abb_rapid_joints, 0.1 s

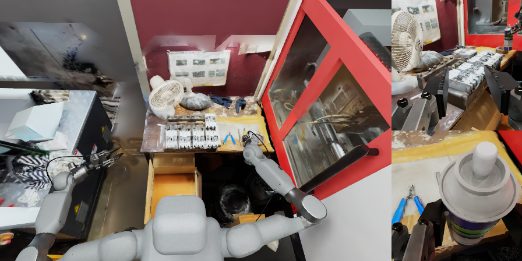R joints 31 17 -67 104 119 -21 53, 628 -422 160, 71 -24 -66, -30 -95 2, 53. L joints -53 12 93 -95 -83 -7 60, 458 353 282, 60 -80 -7, -80 -60 0, 37. Camera -83 -27 1283, 56 -3 -83, -2 -100 3
T_ROB_R: MoveAbsJ [31.0,16.6,-66.9,104.2,119.3,-21.1,52.9], vmax, fine, tool0;
T_ROB_R: g_MoveTo 52.7;
T_ROB_L: MoveAbsJ [-53.3,12.0,92.7,-94.7,-82.7,-7.5,59.7], vmax, fine, tool0;
T_ROB_L: g_MoveTo 36.9;

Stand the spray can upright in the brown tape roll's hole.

T_ROB_R: MoveAbsJ [29.0,19.9,-62.8,93.6,119.9,-22.7,52.8], vmax, fine, tool0;
T_ROB_R: g_MoveTo 12.1;
T_ROB_L: g_MoveTo 38.2;
